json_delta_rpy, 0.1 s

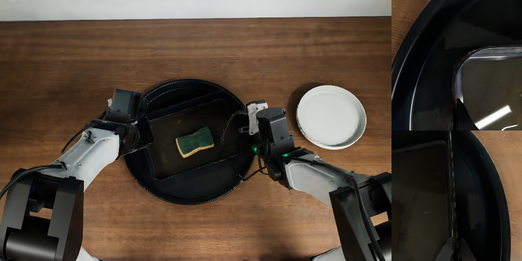R 362 -108 40, 60 28 -75, 24 -96 -17, 5. L 355 159 36, 34 -13 -93, 28 -93 23, 3. Camera 24 27 901, 37 -1 -93, -2 -100 1

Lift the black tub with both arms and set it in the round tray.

{"right": {"position": {"x": 0.8, "y": -1.0, "z": -0.4}, "grip": 0.00}, "left": {"position": {"x": -0.3, "y": 0.4, "z": 0.0}, "grip": 0.00}}
